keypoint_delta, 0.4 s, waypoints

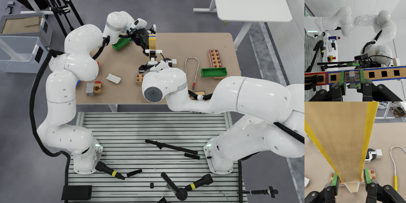R -3 789 571, -2 58 82, 100 0 2, 46. L -4 786 638, 55 -1 -84, 0 -100 1, 26. Camera 1043, -1 91 41, 100 1 0

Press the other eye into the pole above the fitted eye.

R499455498506500501497499501 L467506537499493500499505500
